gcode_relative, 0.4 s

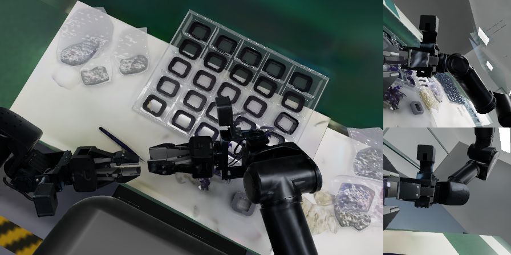R 201 108 131, -50 87 0, 56 32 -77, 38. L 169 143 127, 50 -87 -2, -72 -40 -57, 20. Camera 170 7 859, 17 9 -98, 45 -90 0

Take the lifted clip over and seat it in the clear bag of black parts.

T1 G91 G1 X0.4 Y0.4 Z0.9 A0.0 B0.0 C0.0 S32.8
T2 G91 G1 X-0.4 Y0.3 Z-0.2 A-0.2 B0.0 C0.0 S20.1
